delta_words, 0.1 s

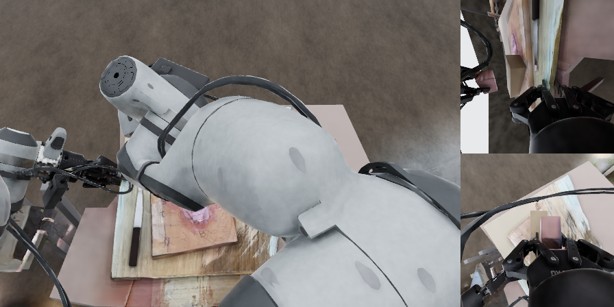R -96 680 520, 22 90 38, 86 0 -50, 54. L -291 826 472, 81 58 7, -58 81 -4, 28. Camera 853, 0 83 56, 100 0 0

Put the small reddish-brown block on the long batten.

R right 0 close 40 L up 9 near 1 tipleft 4 open 17
